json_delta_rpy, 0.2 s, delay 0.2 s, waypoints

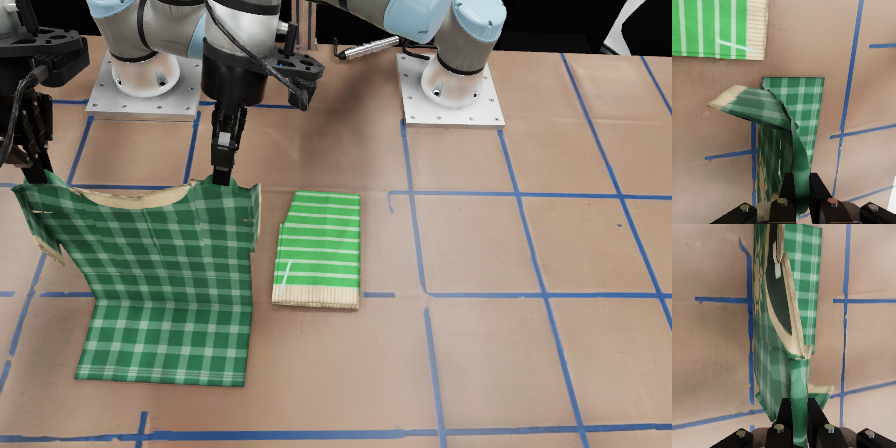R 503 -338 313, 39 1 -92, 92 -1 39, 12. L 500 -104 312, 39 -20 -90, 92 3 39, 11. Camera 860 6 810, -50 7 -86, 3 100 7

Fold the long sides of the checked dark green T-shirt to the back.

{"right": {"position": {"x": -36.6, "y": -1.2, "z": -22.7}, "rotation": {"roll": -1.1, "pitch": 5.8, "yaw": 2.6}, "grip": 0.00}, "left": {"position": {"x": -37.7, "y": -3.6, "z": -22.0}, "rotation": {"roll": 3.6, "pitch": 5.7, "yaw": -1.3}, "grip": 0.00}}
